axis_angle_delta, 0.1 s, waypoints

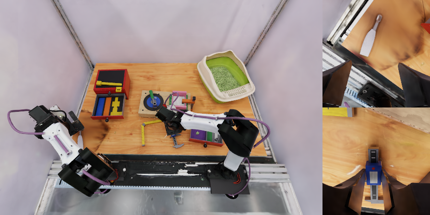R 210 -33 20, 35 8 -93, 26 -96 2, 26. L 152 474 131, 37 30 -88, 65 -76 1, 86. Camera -115 11 854, 50 2 -86, 2 -100 -2

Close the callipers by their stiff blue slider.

right position: -0.1 0.1 0.0; rotation: 0.75 0.66 0.00 0.7; gripper: 4.6
left position: 0.0 0.0 0.0; rotation: 0.72 0.68 0.16 0.4; gripper: 8.6
